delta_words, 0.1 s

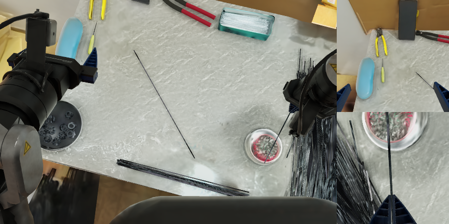R 328 785 222, -6 100 -6, -86 -2 51, 2. L -201 597 298, 15 54 83, 98 1 -18, 101. Camera 860, 1 96 26, 100 -1 0

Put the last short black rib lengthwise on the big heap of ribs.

R right 71 down 2 near 18 tipnear 1 ccw 12 tipright 1 close 2
